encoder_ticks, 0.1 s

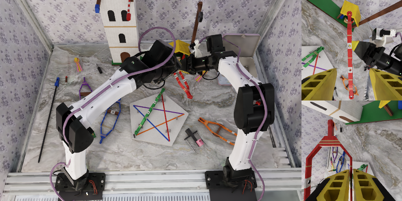R joints 7 111 88 -34 -49 19, 446 -117 168, 25 80 -55, 21 -60 -77, 4. L joints -49 110 112 -47 -7 -71, 368 -64 263, 57 -42 -71, 24 -73 63, 53. Camera -152 2 953, 49 1 -87, -1 -100 -2
2131,3316,3054,1664,1486,2261,4,1493,3301,3320,1509,1966,1240,53

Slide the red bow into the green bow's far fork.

2134,3316,3065,1668,1476,2267,0,1493,3301,3320,1509,1966,1240,52
